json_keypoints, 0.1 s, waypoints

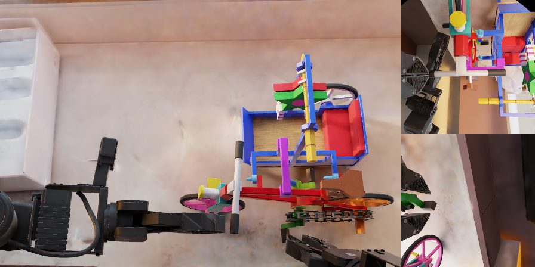R 231 -126 74, 38 43 -82, -2 89 45, 31. L 246 16 226, 2 -97 -25, 1 -25 97, 3. Camera 159 0 909, 32 6 -94, 2 -100 -6
{"right": {"points": [185.4, -176.9, 172.6, 231.3, -148.4, 62.5, 230.4, -103.0, 85.7]}, "left": {"points": [243.6, 132.0, 255.6, 245.7, 12.9, 236.7, 245.5, 18.7, 214.5]}}

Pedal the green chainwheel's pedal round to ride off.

{"right": {"points": [186.9, -178.5, 172.1, 233.9, -151.4, 61.9, 233.1, -105.0, 85.2]}, "left": {"points": [244.5, 131.7, 256.7, 245.6, 13.0, 236.3, 245.5, 18.8, 214.6]}}
